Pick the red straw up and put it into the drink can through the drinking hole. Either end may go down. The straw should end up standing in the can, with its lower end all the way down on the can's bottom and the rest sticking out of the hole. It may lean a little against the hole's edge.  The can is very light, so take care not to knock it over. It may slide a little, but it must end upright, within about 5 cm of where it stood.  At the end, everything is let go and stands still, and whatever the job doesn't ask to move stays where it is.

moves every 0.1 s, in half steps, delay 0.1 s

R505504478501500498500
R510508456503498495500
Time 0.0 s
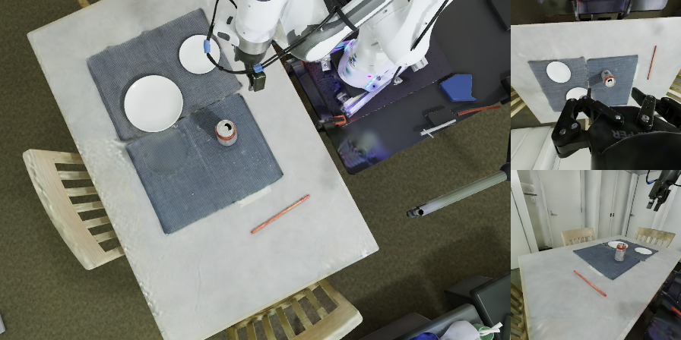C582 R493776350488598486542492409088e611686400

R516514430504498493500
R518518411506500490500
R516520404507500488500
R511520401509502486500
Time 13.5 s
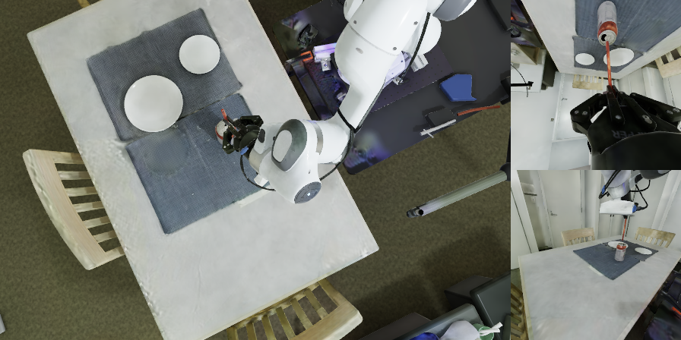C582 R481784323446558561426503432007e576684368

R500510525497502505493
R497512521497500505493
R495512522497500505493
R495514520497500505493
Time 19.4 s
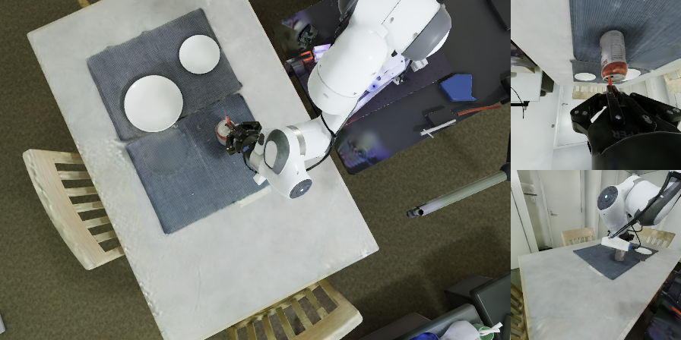C582 R480819328445558561426500433007e565692352

hold
R502494500
R502494500
R502494501
R502496501
R502496501
R502496501
R502496501
R502496501
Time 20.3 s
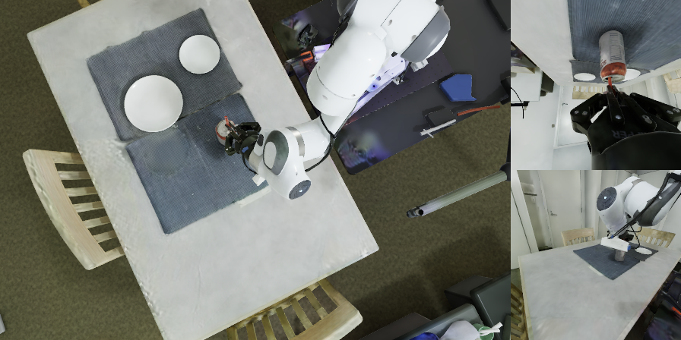C582 R480819328445558561426500433007e564692352

R503496503
R503496503
R503496503500500500530
R503496503500500500530
R503496503500500500529
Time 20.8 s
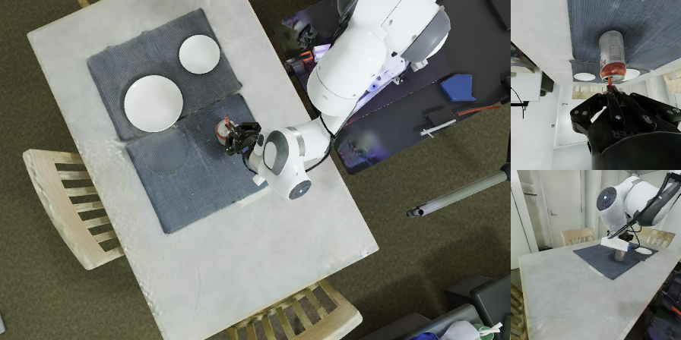C582 R480819327445558561426500433012e564692352

R503498503500500500520
R503500503500500500511
R503500503
R503500503
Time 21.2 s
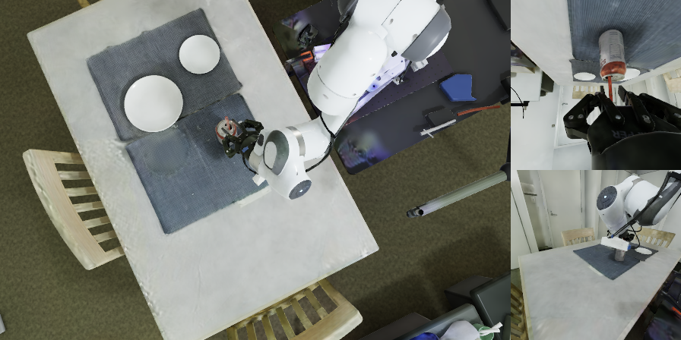C582 R480819328445558561426500433037e565692352

hold
hold
hold
hold
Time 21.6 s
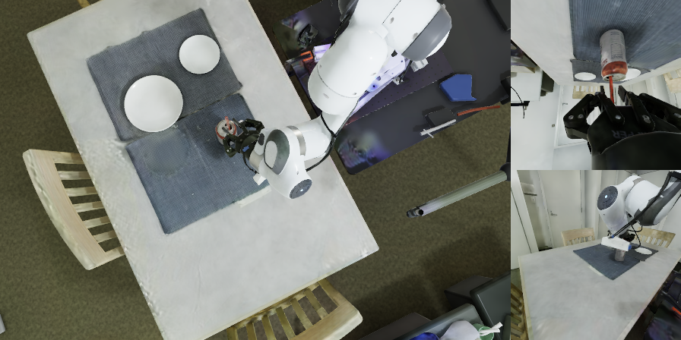C582 R480819328445558561426500433037e565691352

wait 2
R511494487500500500520
R521486474500500500520
R539462456500500500518
R554444442500502500509
